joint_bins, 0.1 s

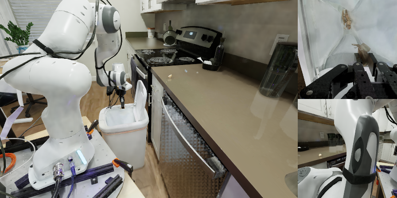R joints 37 48 4 -114 -13 162 78, 425 386 -259, 1 -1 -100, 43 90 0, 18. Camera -23 -494 352, 55 68 -49, 78 -63 0

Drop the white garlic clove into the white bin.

127 128 128 127 128 130 128 101
